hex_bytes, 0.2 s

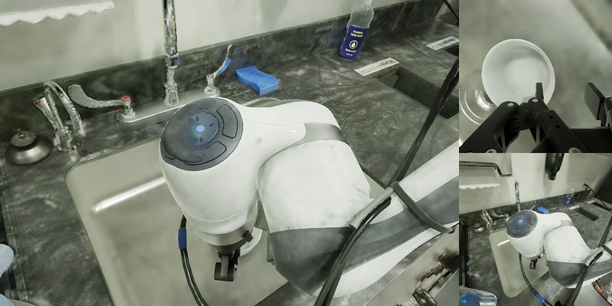R 51 491 260, 18 96 23, -8 25 -97, 48. Camera 455, 6 71 70, 100 -9 0

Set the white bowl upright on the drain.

8018037FA80080080072B
